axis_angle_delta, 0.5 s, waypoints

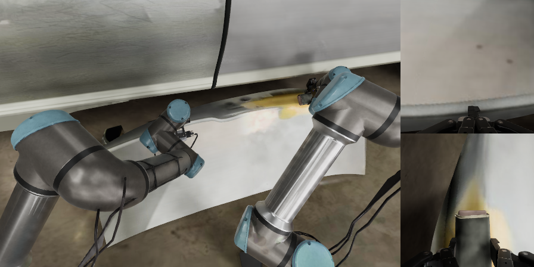R 654 -715 355, 26 -13 -96, -97 -7 -25, 48. L 592 -63 358, 30 3 -95, -10 99 0, 0. Camera 74 -6 1432, 39 -14 -91, -16 -98 8

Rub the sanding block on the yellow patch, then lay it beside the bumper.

right position: -0.2 1.9 0.1; rotation: 0.30 -0.66 0.69 0.1; gripper: 0.8
left position: 0.0 0.1 -0.2; rotation: 0.75 0.66 0.01 0.2
